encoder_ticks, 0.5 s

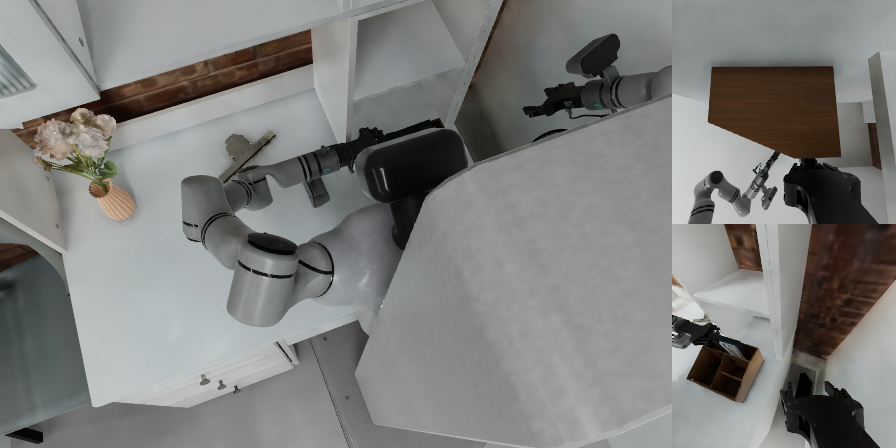R joints -15 84 -35 -109 -97 -107 144, 237 -429 219, 54 20 -82, 36 -93 1, 64. L joints -48 -103 166 49 159 -56 -33, 295 -114 148, 4 -100 -9, 100 4 1, 14. Camera -211 203 1203, 32 -12 -94, -35 -94 0
1874,3003,1647,803,948,831,3682,64,1504,876,3939,2609,3858,1416,1668,14

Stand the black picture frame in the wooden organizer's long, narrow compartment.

1874,3003,1647,803,948,831,3682,64,1502,850,3946,2559,3862,1383,1657,36
